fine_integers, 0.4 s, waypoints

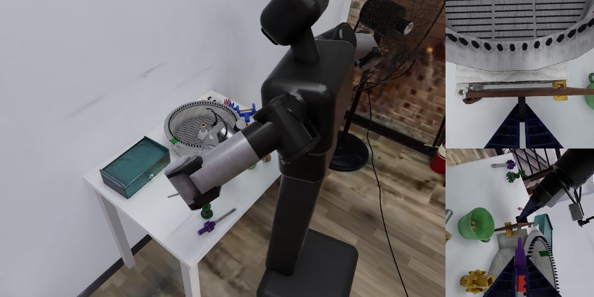R 175 -154 142, 32 89 -32, 42 18 89, 12. L 271 30 70, 35 -39 -85, -74 -67 1, 8. Camera -151 858 1044, 31 -65 -70, -90 -44 1
17498,-15418,14179,8541,24060,18250,1179,27093,3036,7037,25800,-11400,7315,805

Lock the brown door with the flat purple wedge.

17513,-15426,14185,8529,24069,18251,0,27965,2448,7089,26166,-11441,6883,0
